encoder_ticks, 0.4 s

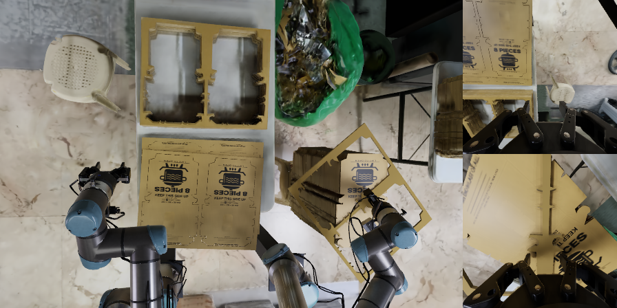R joints 35 -103 128 -134 -89 -4, 365 -554 942, 20 -25 -95, 78 63 0, 70. L joints 92 -96 110 -124 -91 3, 514 417 1030, 34 -1 -94, 2 100 0, 70. Camera 604 196 2089, -5 -16 -99, 0 -99 16
2446,882,3505,520,1035,2006,70,3096,956,3298,643,1007,2086,70

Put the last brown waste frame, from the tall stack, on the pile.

2445,879,3501,526,1035,2006,6,3096,956,3298,643,1007,2086,70
